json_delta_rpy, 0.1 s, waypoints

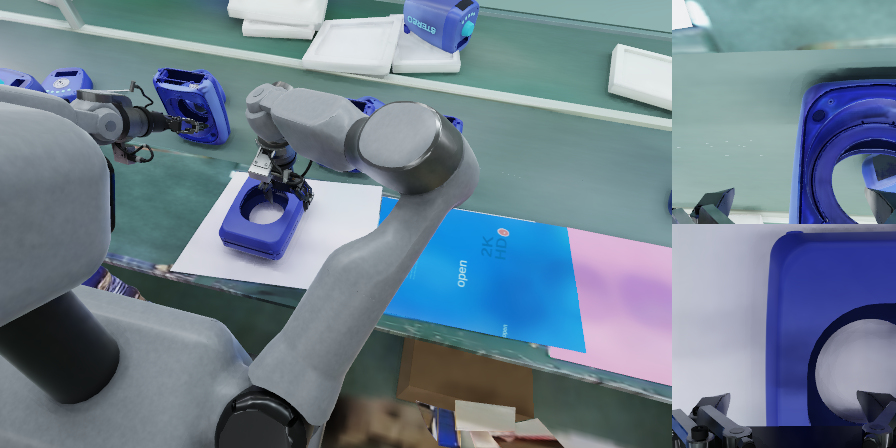R 468 -50 104, 1 -1 -100, 6 100 0, 87. L 643 274 148, 75 -15 -64, 12 99 -9, 87. Camera -21 -282 860, 52 12 -84, 24 -97 1

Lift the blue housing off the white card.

{"right": {"position": {"x": -1.4, "y": -0.4, "z": -23.2}, "rotation": {"roll": -0.1, "pitch": 0.0, "yaw": -0.3}, "grip": 0.63}, "left": {"position": {"x": -0.5, "y": -0.1, "z": -0.1}, "rotation": {"roll": 0.0, "pitch": 0.0, "yaw": -0.1}}}
